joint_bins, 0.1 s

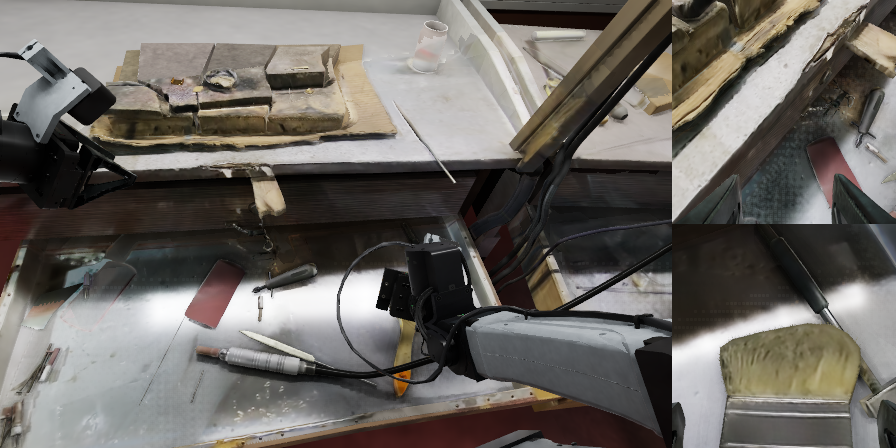R joints 6 83 18 12 19 23, 287 -254 59, 59 -26 -76, -40 -92 0, 94. L joints 5 96 87 -52 36 48, 406 167 280, 43 -56 -71, -79 -62 0, 45. Camera 57 -2 622, 55 -20 -81, -20 -97 10

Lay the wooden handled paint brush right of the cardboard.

127 128 128 128 127 127 241 132 127 124 119 133 144 118
